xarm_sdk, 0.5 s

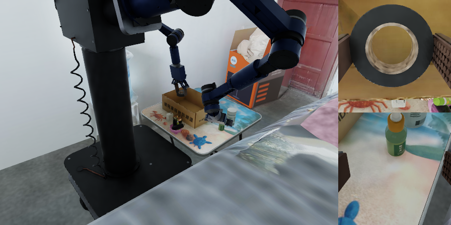R 428 -222 98, 66 34 -67, 45 -89 -1, 73. L 450 97 142, 18 -6 -98, 0 -100 6, 60. Camera -423 -823 786, 55 65 -53, 76 -65 0
right.set_servo_cartesian([427.5, -221.6, 98.4, -179.4, -48.0, 26.1])
right.set_gripper_position(825)
left.set_servo_cartesian([449.8, 96.7, 141.9, 176.3, -10.1, 0.7])
left.set_gripper_position(677)

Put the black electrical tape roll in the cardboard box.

right.set_servo_cartesian([427.3, -218.6, 98.7, -179.2, -48.1, 26.0])
right.set_gripper_position(850)
left.set_servo_cartesian([453.2, 108.1, 37.8, 173.1, -14.8, 0.5])
left.set_gripper_position(559)
